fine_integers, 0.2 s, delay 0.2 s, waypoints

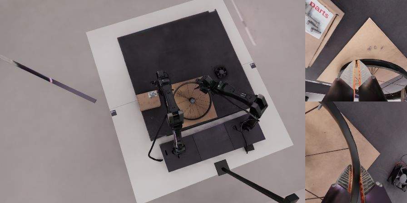R 412 -66 105, 40 1 -92, 60 -75 26, 14. L 451 227 117, -6 -16 -99, 58 -81 9, 5. Camera 196 416 1303, 18 -6 -98, -33 -94 0
41186,-6617,10527,27585,10355,5800,1385,45094,22684,11692,28637,9100,-1645,461

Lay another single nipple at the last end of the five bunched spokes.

41294,-6390,10627,27640,10371,5788,928,45784,18747,11164,27655,10042,-2355,0
